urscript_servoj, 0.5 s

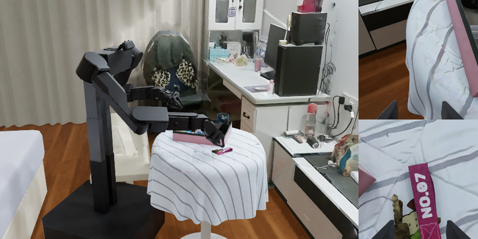R joints -55 14 62 -54 -50 9 47, 617 -31 49, 44 41 -80, 69 -72 1, 42. L joints -32 -17 22 126 26 -6 -38, 274 342 93, 87 2 -50, 2 -100 -1, 36. Camera 993 -1662 788, -32 88 -34, 94 34 0
servoj([-0.9523, 0.2450, 1.0752, -0.9510, -0.8813, 0.1655, 0.8152]) # right
rq_move(148) # right
servoj([-0.5592, -0.2978, 0.3790, 2.1909, 0.4592, -0.1036, -0.6696]) # left
rq_move(164) # left

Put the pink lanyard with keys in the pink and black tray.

servoj([-0.9585, 0.2348, 1.0787, -0.9316, -0.8779, 0.1712, 0.8183]) # right
rq_move(147) # right
rq_move(166) # left
